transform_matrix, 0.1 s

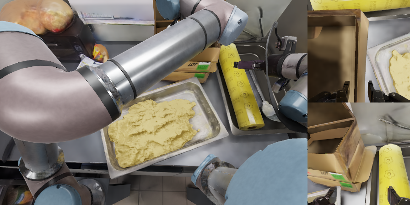R 521 -330 234, 60 37 -71, 23 -93 -29, 87. L 596 -107 248, 5 1 -100, -100 1 -5, 35. Camera 81 2 769, 43 4 -90, 4 -100 -3
right matrix: 0.765 0.235 0.600 0.521 -0.007 -0.928 0.372 -0.330 0.644 -0.289 -0.708 0.234; gripper: 0.087
left matrix: -0.014 -0.999 0.051 0.596 -1.000 0.014 0.006 -0.107 -0.007 -0.051 -0.999 0.248; gripper: 0.035

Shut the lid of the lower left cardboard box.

right matrix: 0.766 0.235 0.599 0.521 -0.006 -0.928 0.372 -0.330 0.643 -0.289 -0.709 0.234; gripper: 0.088
left matrix: -0.023 -0.997 0.075 0.591 -1.000 0.023 -0.002 -0.108 0.001 -0.075 -0.997 0.266; gripper: 0.032
